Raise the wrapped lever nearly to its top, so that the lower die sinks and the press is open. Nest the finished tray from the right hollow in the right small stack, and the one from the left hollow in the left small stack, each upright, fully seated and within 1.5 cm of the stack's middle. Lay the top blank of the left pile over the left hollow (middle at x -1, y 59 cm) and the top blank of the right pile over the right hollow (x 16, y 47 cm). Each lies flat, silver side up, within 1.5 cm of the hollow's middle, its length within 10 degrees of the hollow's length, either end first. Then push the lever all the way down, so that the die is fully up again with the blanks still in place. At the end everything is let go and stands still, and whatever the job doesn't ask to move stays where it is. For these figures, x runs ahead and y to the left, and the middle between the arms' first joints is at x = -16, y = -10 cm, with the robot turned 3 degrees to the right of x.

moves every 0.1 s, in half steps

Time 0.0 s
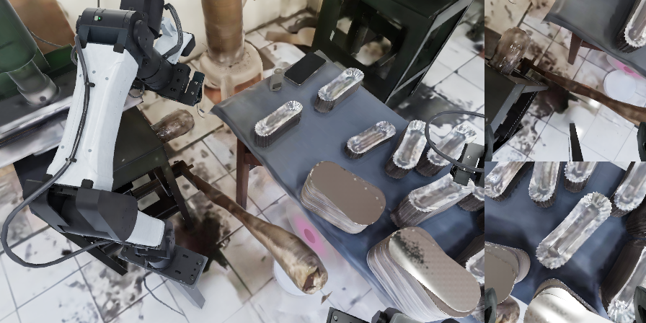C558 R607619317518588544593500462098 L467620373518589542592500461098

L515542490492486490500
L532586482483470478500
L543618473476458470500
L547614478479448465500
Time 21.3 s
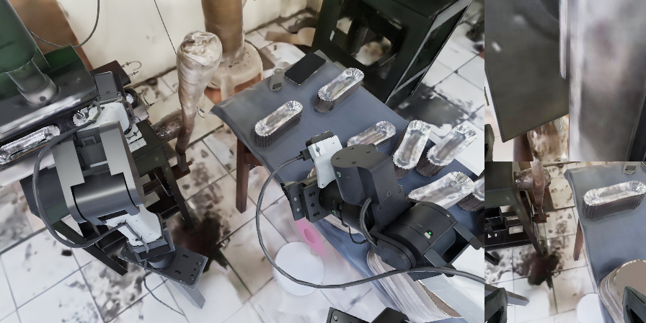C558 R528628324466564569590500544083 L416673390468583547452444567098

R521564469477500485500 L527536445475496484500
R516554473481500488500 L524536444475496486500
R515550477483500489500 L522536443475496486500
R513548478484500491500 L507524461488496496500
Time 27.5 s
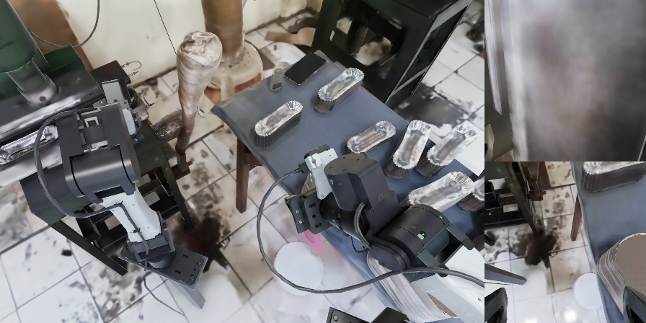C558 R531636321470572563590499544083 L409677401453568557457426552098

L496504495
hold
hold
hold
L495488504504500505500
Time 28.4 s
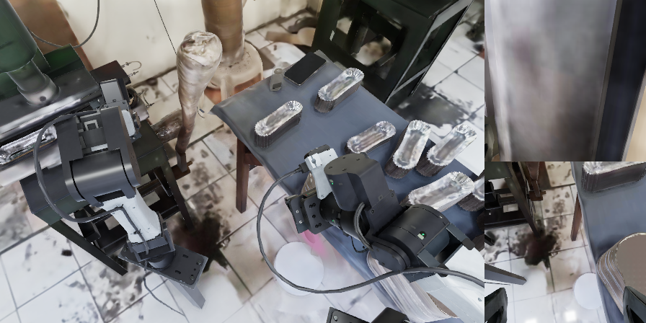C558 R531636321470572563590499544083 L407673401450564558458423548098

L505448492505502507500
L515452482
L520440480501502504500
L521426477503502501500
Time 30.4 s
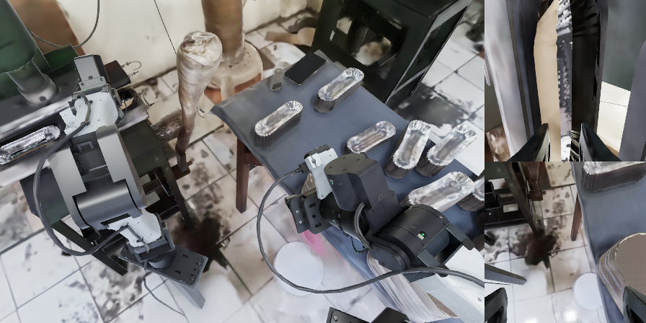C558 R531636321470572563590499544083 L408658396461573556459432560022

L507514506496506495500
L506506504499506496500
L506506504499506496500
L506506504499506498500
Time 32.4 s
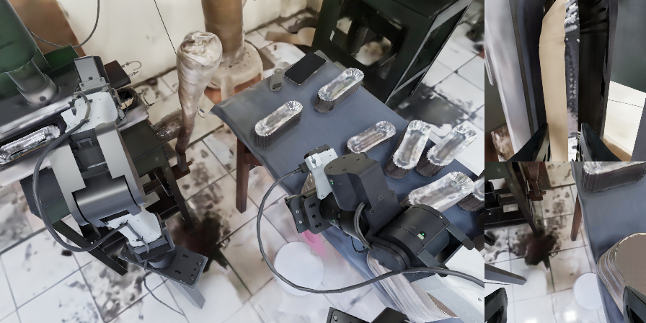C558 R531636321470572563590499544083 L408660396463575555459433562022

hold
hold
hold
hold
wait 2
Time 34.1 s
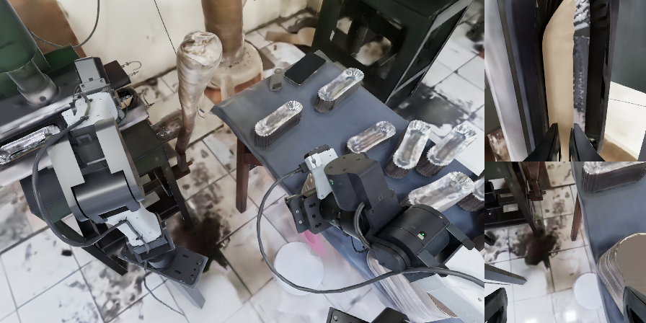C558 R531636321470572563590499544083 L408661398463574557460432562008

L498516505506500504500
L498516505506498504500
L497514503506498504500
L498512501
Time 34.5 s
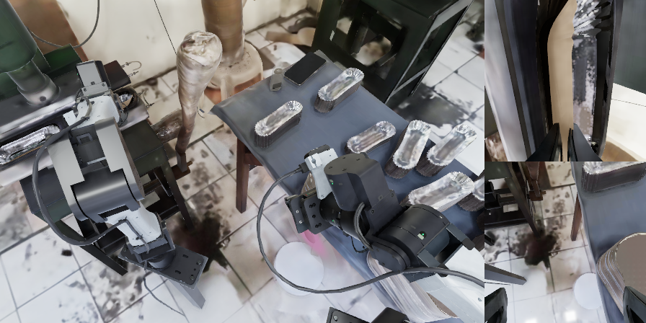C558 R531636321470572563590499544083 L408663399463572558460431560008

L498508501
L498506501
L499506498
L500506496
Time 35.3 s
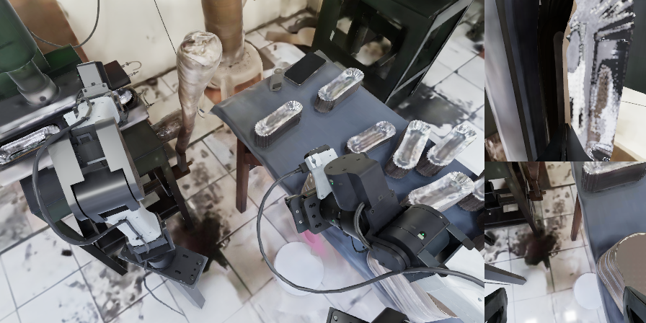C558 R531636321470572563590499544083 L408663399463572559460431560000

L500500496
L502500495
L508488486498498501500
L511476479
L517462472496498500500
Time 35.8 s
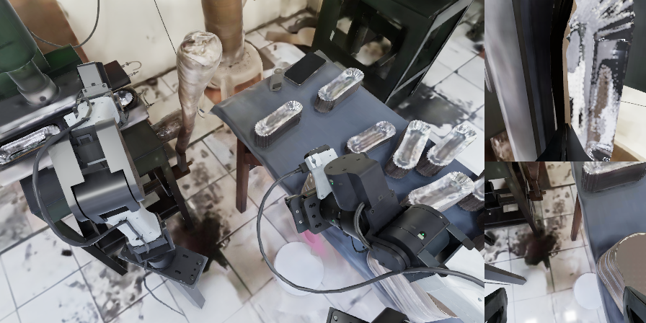C558 R531636321470572563590499544083 L408663397463574557460433562000

L519448472497498499500
L523446464
L531458452497498499500
L542468435
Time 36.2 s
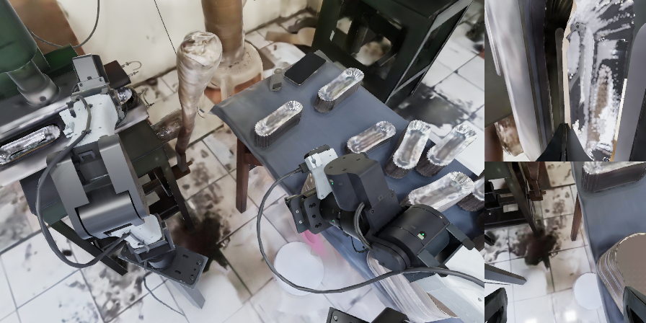C558 R531636321470572563590499544083 L411655393464574557460432562000

L549474424
L554474410495494498500
L559472399493494498500
L575482408493514498500
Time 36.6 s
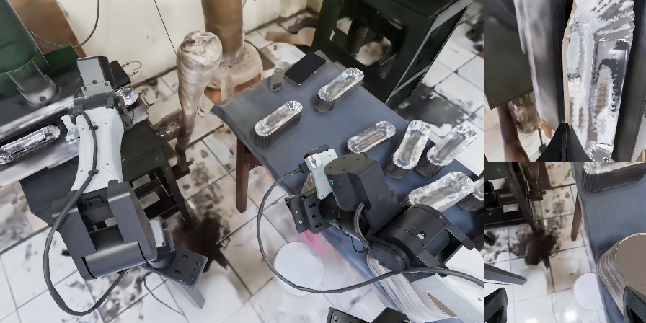C558 R531636321470572563590499544083 L420646382465572560462431561000

L591498417491534499500
L599516423489550498500
L606522429489560498500
L613522437489566500500
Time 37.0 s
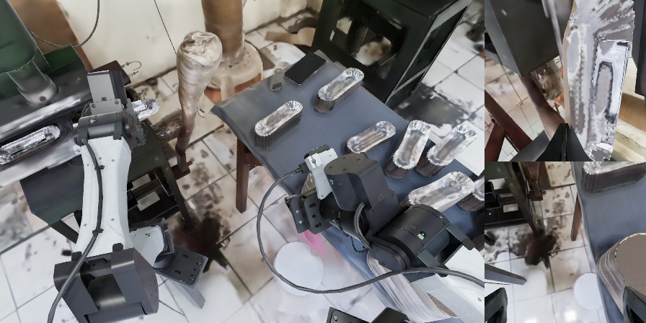C558 R531636321470572563590499544083 L433643372477572565474431568000

L617522442491568499500
L625522458492570501500
L627524468492568501500
L628520472494566500500
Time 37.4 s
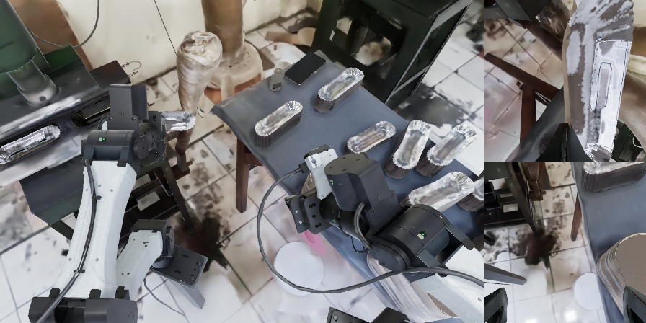C558 R531636321470572563590499544083 L456643365505572569505431572000

L624520471494562500500
L618518461496560501500
L615516453498560501500
L611514448498558501500
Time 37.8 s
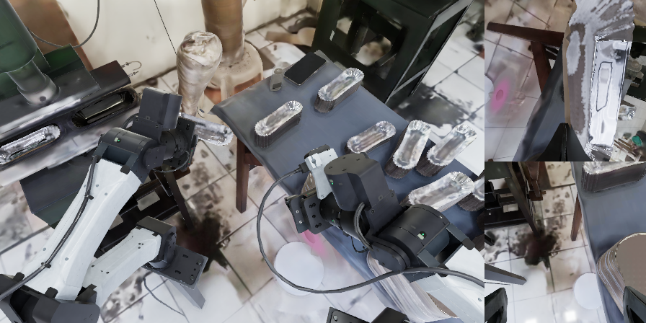C558 R531636321470572563590499544083 L474644360526573563528432568000

L610512445498558501500
L607508448496552501500
L604504453496546501500
L600494454500542500500
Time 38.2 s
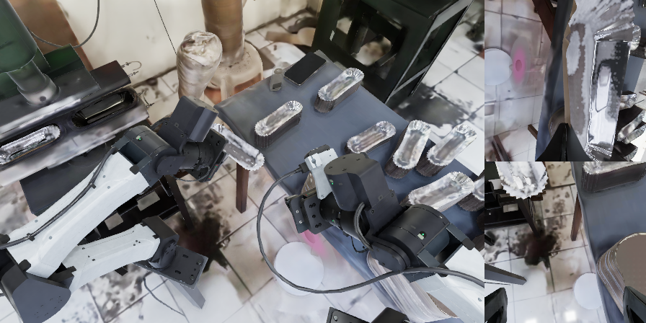C558 R531636321470572563590499544083 L492646350543577548551436557000

L599482455503538497500
L593478451504534494500
L589480448504532494500
L587484440504532494500
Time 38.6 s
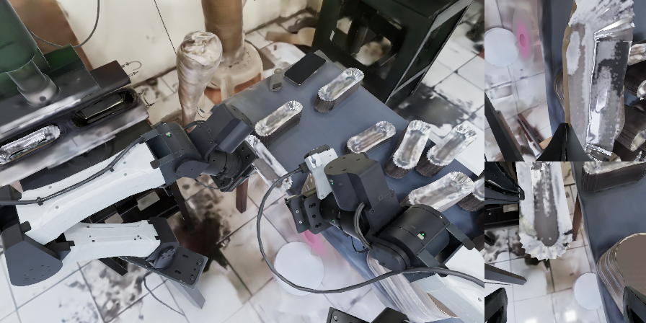C558 R531636321470572563590499544083 L509646338552579532568439541000

L583484435504530494500
L556484460504516492500
L529486487504504492500
L509486507504494492500
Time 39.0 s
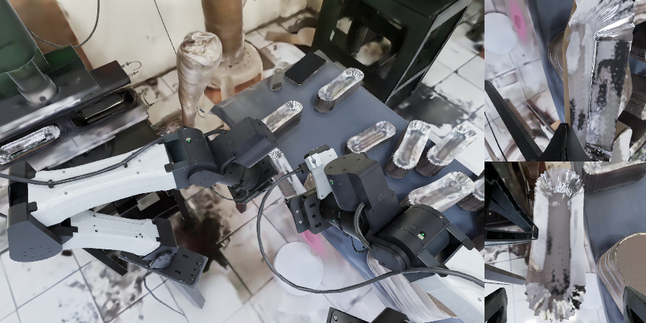C558 R531636321470572563590499544083 L518646331556579524572439532000

L505488509504494492500
L505488509502494493500
L505488507502494493500
L505488507502494493500
L507490506502494495500
L505488507502494495500
L505490507502496495500
L504490505502496495500
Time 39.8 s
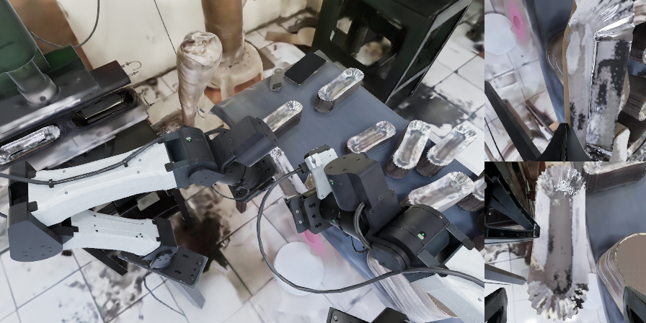C558 R531636321470572563590499544083 L518645331556579525572438532000

L504492505502496495500
L504492505502496495500
L504492505502496495500
L504492505502496495500
L504492505502496495500
L503492503502496495500
L501494504502496495500
L501496502
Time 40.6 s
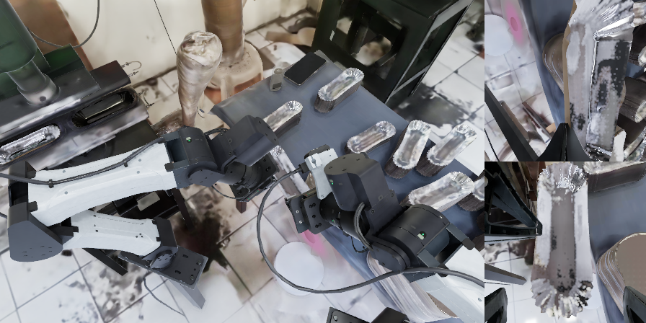C558 R531636321470572563590499544083 L518645332557578527571437532000

hold
hold
hold
hold
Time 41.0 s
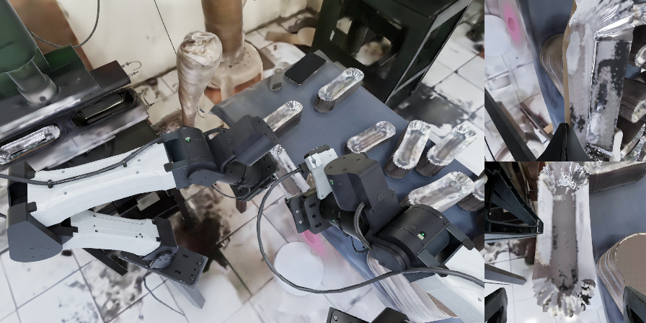C558 R531636321470572563590499544083 L519644332558577527570436533000

hold
L497504499
L497506499
L497506499
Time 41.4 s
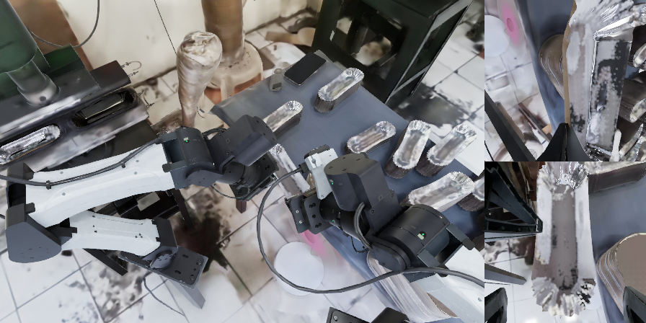C558 R531636321470572563590499544083 L518644332558576528569436533000

L497504499
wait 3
R496510508
R491520516
R487530524
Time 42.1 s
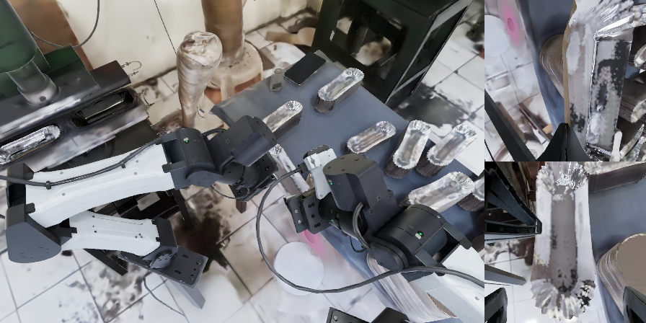C558 R530636321470572563590499544083 L518644332558577528569436533000

R483536528500502500500
R481534530
R481530530
R487518524
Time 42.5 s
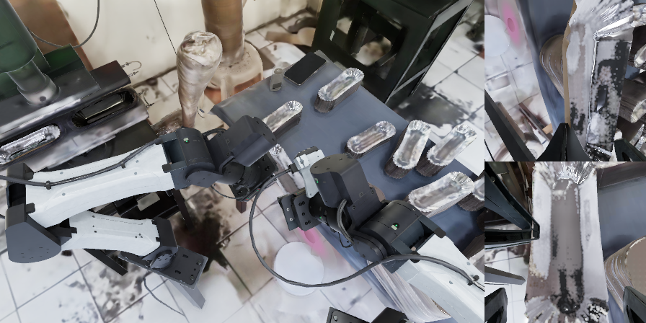C558 R528643324471573562590499544083 L518644332558577528569436533000

R491508516
R496500512
R499500509
R500502506
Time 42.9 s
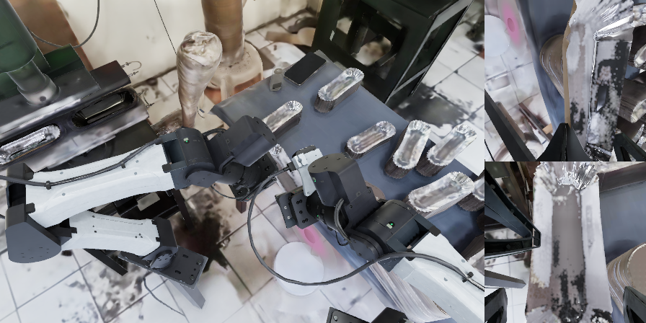C558 R527643326470572563590499544083 L518644332558577528569436533000

R500504504
R501504504
R501504504
R501504504
R501504504
R501504504
R501504504
R501504504
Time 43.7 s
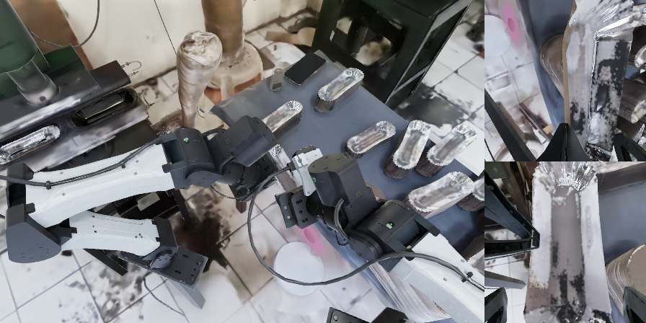C558 R527643326470572563590499543083 L518644332558577528569436533000

R501502504
hold
hold
hold
hold
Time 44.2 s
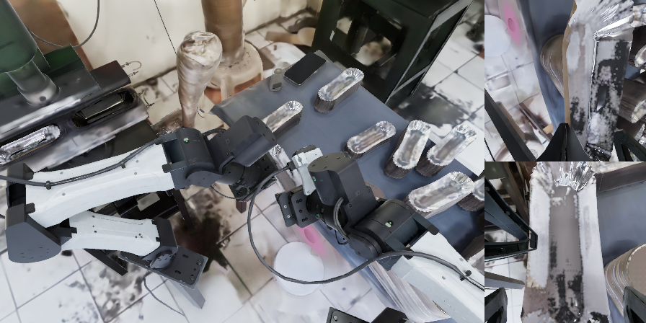C558 R527644326471572563590499543083 L518644332558577528569436533000

R498502501500500500467
R498502501500500500467
R497500499500500500481
R497500499500500500488
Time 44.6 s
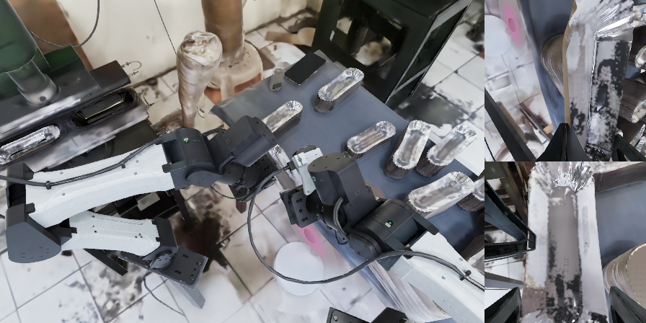C558 R527644326471572563590499543063 L518644332558577527569436533000

R497500499500500500488
R497500499500500500488
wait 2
L502500499500500500520
L502500499500500500520
L502500499500500500514
hold
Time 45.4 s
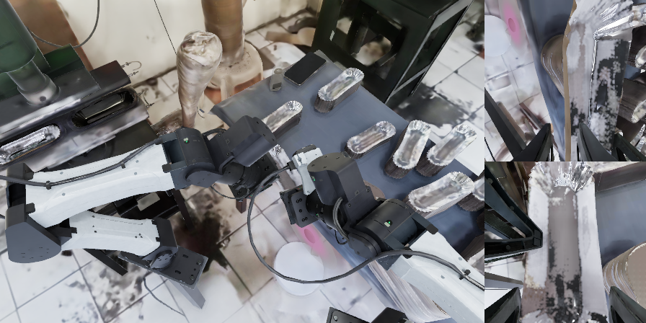C558 R527644327472572563591499542063 L518644332558577527570436533019

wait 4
L483478494
L467456486
R522502513496520501490 L441448509501486497518
R546506528492540501490 L423448535502474493518
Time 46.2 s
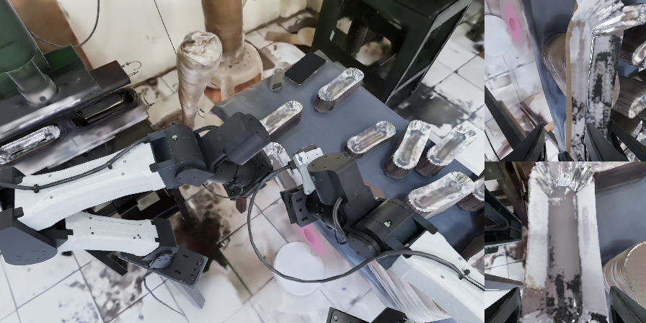C558 R528644327472572563591499541063 L515641331558577528569436533028

R563510538487556500490 L410476561502462495528
R576508544485566501490 L407496573501456497520
R581502540488570502490 L409510566501458497529
R586502536489572500490 L411518559501460497519
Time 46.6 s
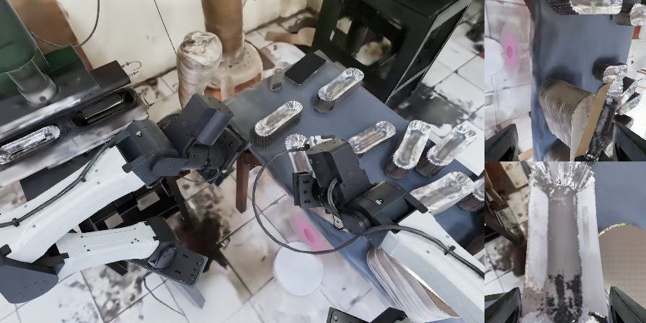C558 R538647335493576564600502509063 L498638345550573546554432550069

R588502531491572499490 L408518551503462497528
R591502528493572498490 L407514547505462496519
R596502522495574498490 L403508549506456498515
R597500520496574495490 L401502549506452498505
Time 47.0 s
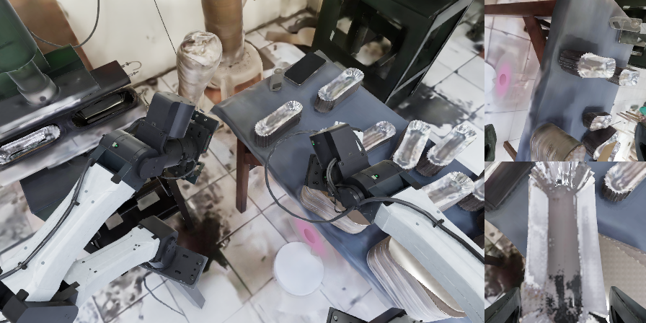C558 R551648340515578560596502473063 L481640354535571561536430562096

R597498515500574494490 L398500546504450499500
R598498513501574491490 L394500541502448499500
R601496508503574490490 L394496531504448499500
R605492506504574488490 L391494523504448499500
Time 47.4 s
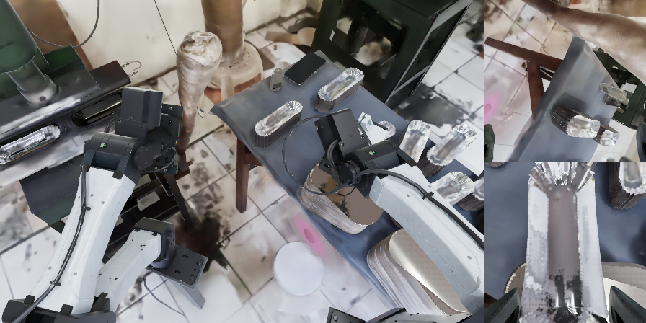C558 R564648345537577552581501441063 L461640361512571569512430570097

R613500507506572487490 L385498517504448499500
R622508508505570485490 L377500513504446499500
R623528510503554486490 L373512521506456498500
R615540517502536489490 L373522532506468498500
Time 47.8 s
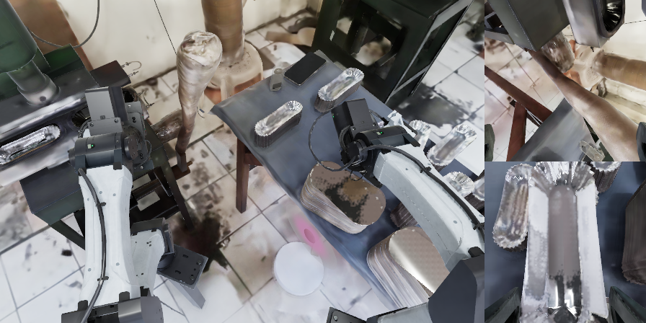C558 R582652347555574538557500418063 L438642363487572569486430570097

R605552523501518491490 L371530531508478499500
R596562529500506494490 L372526528513486501500
R560546525498498494490 L372518511519490506500
R527524520497494497490 L370510501522492509500
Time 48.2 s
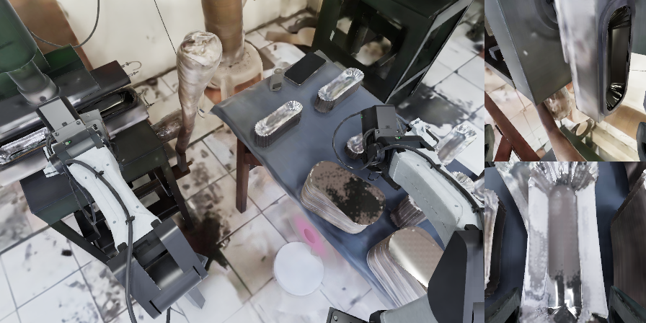C558 R597660350560572534549500413063 L414651362475573563469432567097

R501506515497492499490 L372508481524492513500
R496504508496492500490 L375506467523492517500
R497506503494494500490 L381502450523492521500
R496508500493494498490 L386502440522492524500
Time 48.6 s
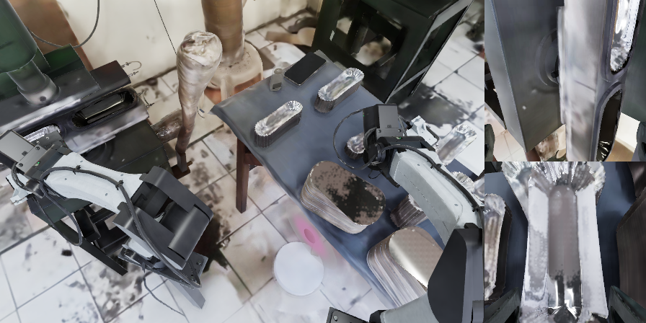C558 R597659351560571536550501414063 L395656354466570563461429558097

R497508499493496498490 L388502467513496519500
R497508499493496498490 L391502500505500513500
R497510497491496499490 L425490523502506512500
R497510497491496499490 L450468521504506518500
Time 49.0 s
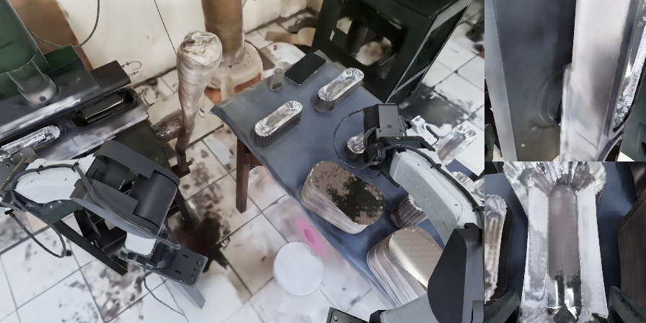C558 R597659352560571537550502414063 L379662349462570561456429554097

R497510497491496499490 L475460513507506519500
R497508497491496499490 L483466511506506515500
R497508497491496499490 L486470509505506513500
R497506497494496500490 L488470509505506513500
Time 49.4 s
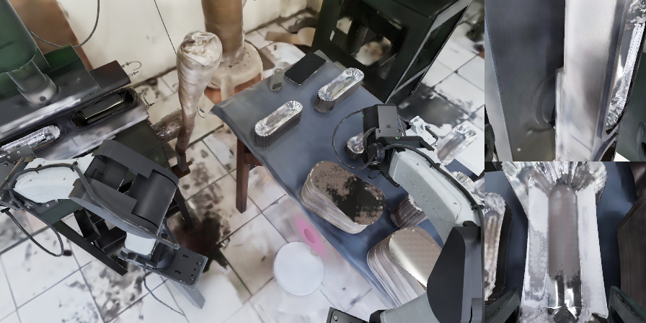C558 R597660352560571536551501414063 L378661349460568561458427554097

R498504494494496500490 L488470509505506513500
R496504495494496500490 L488472509504506511500
R496504495494496500490 L488472509504506511500
R496504495494496500490 L490472508504506511500
R496504495494496500490 L490472508504504511500
R496504495494498500490 L490472508504504511500
R498504494 L490472508504504511500
R499504496 L490472508504504511500
R497502497 L490472508504504511500
R497504497 L490474508504504511500
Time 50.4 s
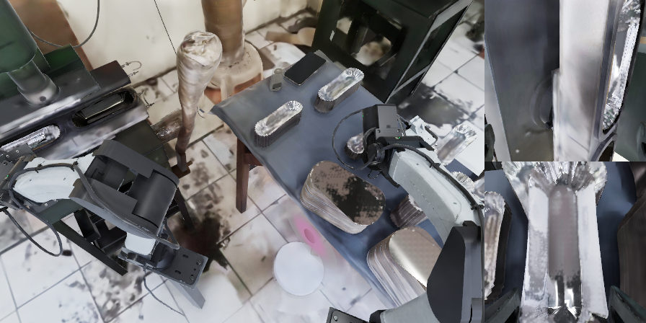C558 R597660352560571536551500414063 L377660350459567562460426554097

R499502496 L492478507503504509500
R497502497 L498486505504504505500
R497502497 L500494504
R497502497 L501494504
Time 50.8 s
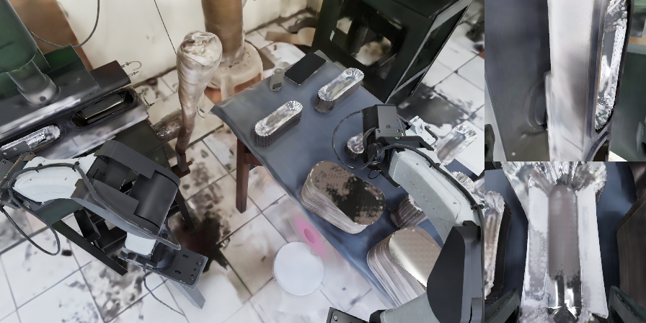C558 R597660352560572536551500414063 L376658350457565562463424554097

R497502497 L501494504
R497502497 L501496504
L501496504
L501496504
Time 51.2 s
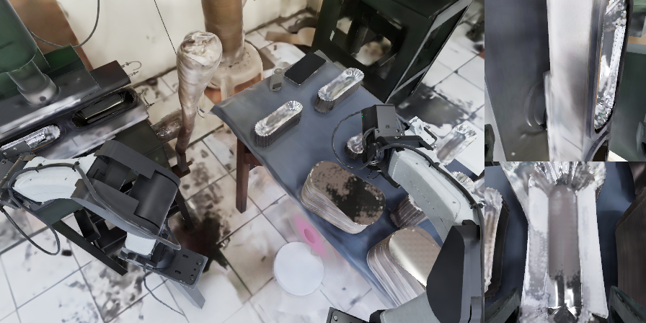C558 R597661351560572535551498414063 L376658350457565563463424554097

L501496502
L501496502
L501496502
L501496504
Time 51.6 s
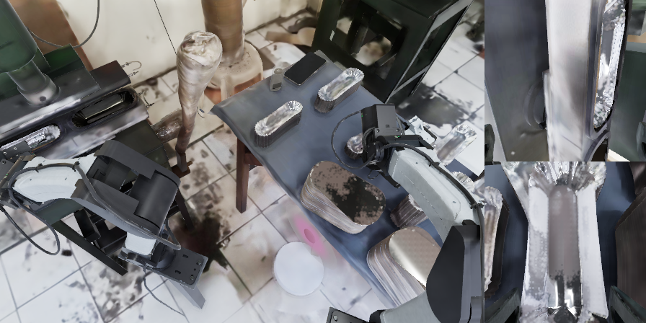C558 R597660351560572534552498414063 L376658350458565563463424554097

L501496504
R494508525 L476504509497500499500
R486516550 L452512515494496496500
R481524569 L430520519491492493500
R478528572 L424530520488490492500
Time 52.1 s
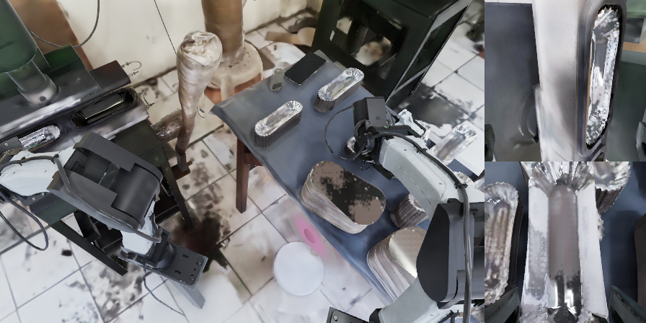C558 R594664359559573534554496416063 L369659353458567561462426555097

R481524571504504500490 L438544523491490493500
R483520570506506500490 L453556528494492496500
R484520568506508500490 L468568533498494494500
R484520568506508498490 L466570536499494496500
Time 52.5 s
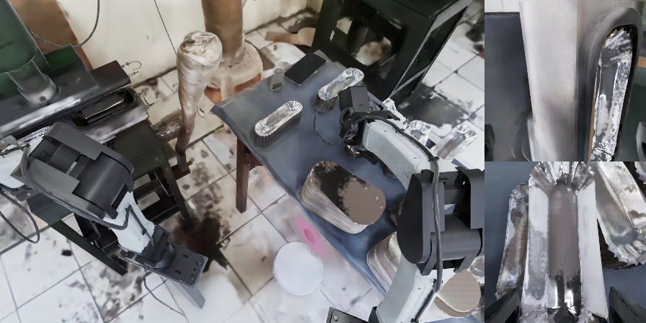C558 R590668372558573535554498416063 L362666359459570559461428557097

R486524561503508497490 L481560513491492493500
R488528555503508497490 L497548491483492487500
R497530533500508496490 L509534471477492483500
R504532516500508496490 L517536464473494478500
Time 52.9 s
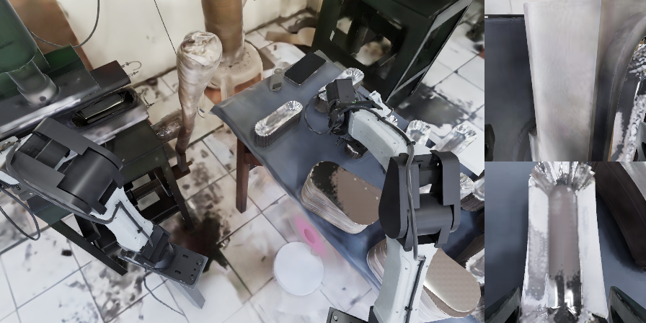C558 R586673382557574535554499416063 L360670360460573555458432560097

R509530501500508496490 L529546453469496475500
R511526500502508495490 L541554444468498471500
R511526500504508494490 L550554439467498469500
R510530498504506494490 L549548435467498469500
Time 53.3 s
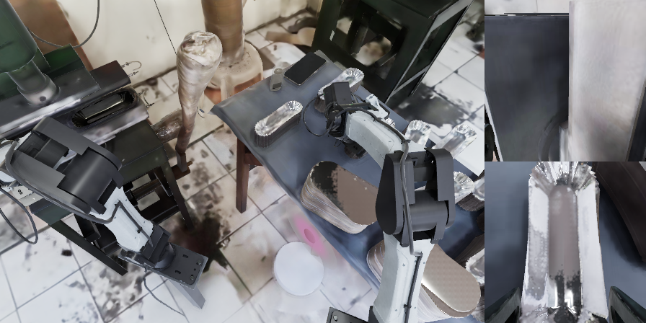C558 R586677382558574535553498415063 L364673356467582547454442567097

R509526497504506494490 L537536446475496477500
R511520494502506495490 L535536451477496479500
R509512497502506495490 L534536453480494480500
R511510494502506495490 L536536453482494479500
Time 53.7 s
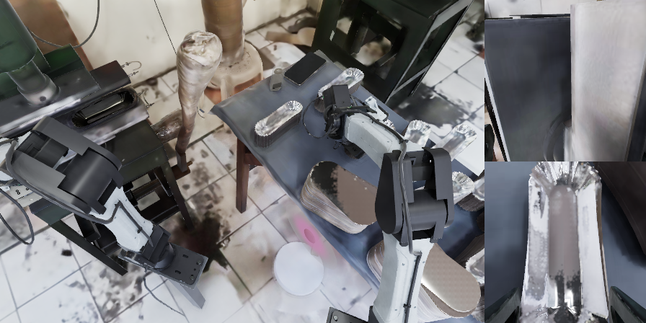C558 R586678382558574535553498415063 L364672355467583545455444569097

R511510494502506495490 L522524473493494488500
R511510494502506495490 L508510493505494496500
R511510494502506495490 L495500510517494505500
R511510494502506495490 L484488525527492509500
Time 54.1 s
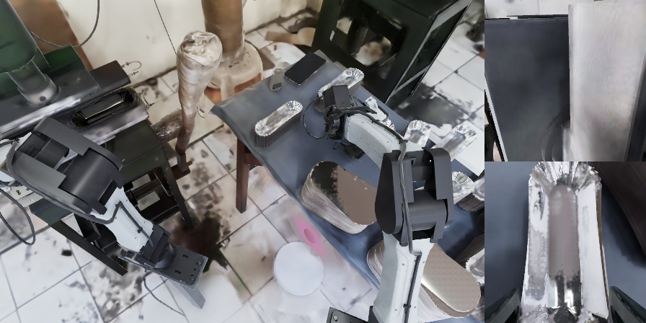C558 R586679382558574535553499415063 L364672355466582546455443569097

R509508495500506496490 L479484531532490516500
R507506495500506496490 L480480533535488519500
R507506495500504496490 L486482531535486521500
R507504495 L483480530536484523500
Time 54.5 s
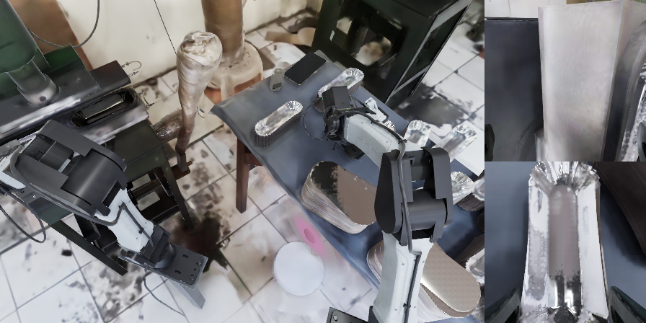C558 R587679382559573535552498415063 L361671359457571555458430557097

R507504495 L475492541534488524500
R507504495 L464504547534492524500
R507504495 L454472555540494528500
R507504495 L452444556545496530500
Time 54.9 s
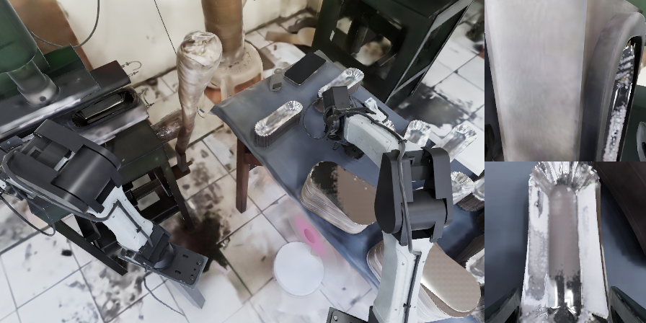C558 R587679382559573535552499415063 L357671366446555564465417543097

R507504495 L463444545535498525500
R507504495 L467446542527500522500
R505504496 L467446544524502523500
R505504496 L467444544521502522500
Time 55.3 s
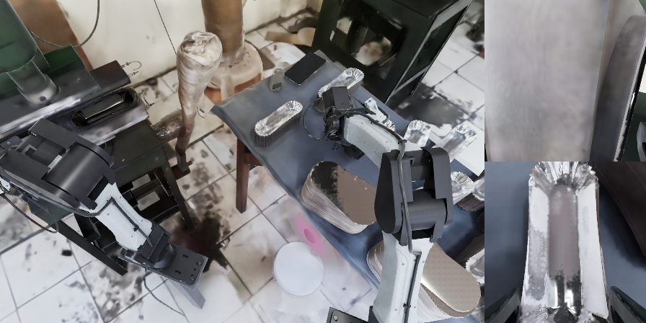C558 R587679382559573535552498415063 L355672368444552565465414538098

R505504496 L468442542521502522500
R505504496 L467440538521502522500
R505504496 L468440535519502523500
R503502497 L466438536518502521500
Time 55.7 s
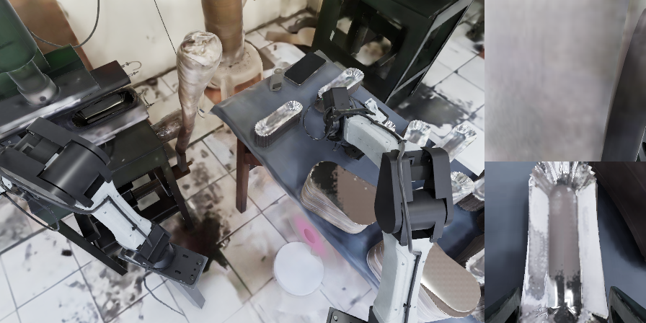C558 R587679382560572534552498415063 L355673370444551566465414537098

L466438536518502521500
L466438536518502521500
L474454529511502517500
L482472520504504511500
